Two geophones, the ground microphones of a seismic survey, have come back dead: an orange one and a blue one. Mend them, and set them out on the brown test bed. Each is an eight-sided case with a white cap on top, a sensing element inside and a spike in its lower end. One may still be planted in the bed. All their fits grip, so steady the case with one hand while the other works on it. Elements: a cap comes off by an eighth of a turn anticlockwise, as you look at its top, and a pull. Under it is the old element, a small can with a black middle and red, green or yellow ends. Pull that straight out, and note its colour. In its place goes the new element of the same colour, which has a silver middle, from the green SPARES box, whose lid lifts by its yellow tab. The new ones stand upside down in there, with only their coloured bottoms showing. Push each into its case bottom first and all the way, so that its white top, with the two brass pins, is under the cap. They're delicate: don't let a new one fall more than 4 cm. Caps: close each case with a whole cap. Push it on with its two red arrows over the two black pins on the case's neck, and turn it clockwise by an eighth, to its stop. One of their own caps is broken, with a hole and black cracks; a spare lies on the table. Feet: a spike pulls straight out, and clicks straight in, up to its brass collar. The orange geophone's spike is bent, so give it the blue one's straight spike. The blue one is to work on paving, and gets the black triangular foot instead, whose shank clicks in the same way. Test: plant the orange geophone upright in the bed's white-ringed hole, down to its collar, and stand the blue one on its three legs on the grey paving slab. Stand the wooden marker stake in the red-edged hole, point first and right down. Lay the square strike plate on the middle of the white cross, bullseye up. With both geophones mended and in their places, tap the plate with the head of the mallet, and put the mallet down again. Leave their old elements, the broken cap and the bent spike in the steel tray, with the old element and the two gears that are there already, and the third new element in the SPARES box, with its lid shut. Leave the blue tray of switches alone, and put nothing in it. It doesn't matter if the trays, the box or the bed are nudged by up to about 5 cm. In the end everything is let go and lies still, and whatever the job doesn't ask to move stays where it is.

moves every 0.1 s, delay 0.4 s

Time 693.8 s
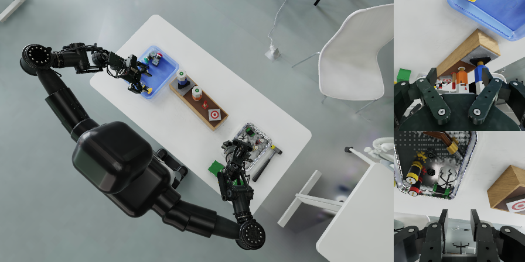C579 R550786289524583550410500543033e544712200 L443778362557582490482501402078e365686348

hold
hold
hold
hold
hold
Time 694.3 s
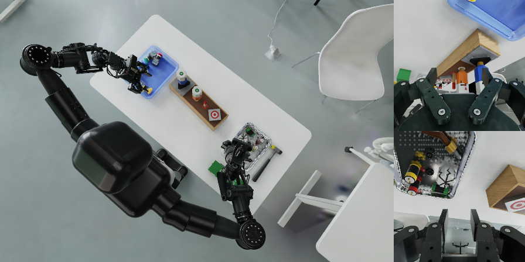C579 R550786290524583550410500543033e544712200 L443778362557582490482501402078e365686348

hold
hold
hold
hold
hold
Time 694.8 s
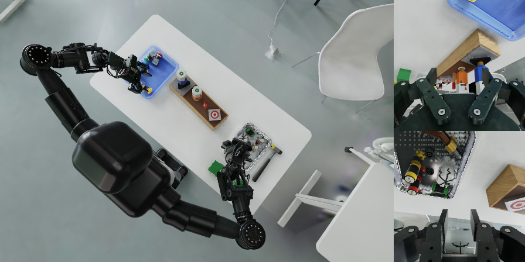C579 R550786290524583550410500543033e544712200 L443778362557582490482501402078e365686348

hold
hold
hold
hold
hold
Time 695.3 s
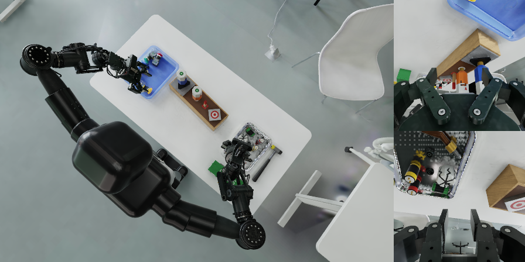C579 R550786290524583550410500543033e544712200 L443778362557582490482501402078e365686348

done
